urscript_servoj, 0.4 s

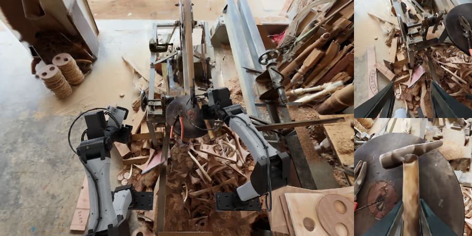R joints 19 92 77 -39 -11 13, 389 -90 141, 49 36 -79, 23 -93 -28, 21. L joints 14 57 69 -62 20 21, 259 258 228, 67 -19 -72, -26 -97 1, 50. Camera -89 41 923, 49 0 -87, 1 -100 1
servoj([0.3275, 1.6005, 1.3507, -0.6885, -0.1847, 0.2304]) # right
rq_move(199) # right
servoj([0.2388, 0.9908, 1.2068, -1.0810, 0.3463, 0.3669]) # left
rq_move(126) # left

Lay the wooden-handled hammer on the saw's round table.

servoj([0.3455, 1.6420, 1.3752, -0.6704, -0.2090, 0.2419]) # right
rq_move(255) # right
rq_move(125) # left
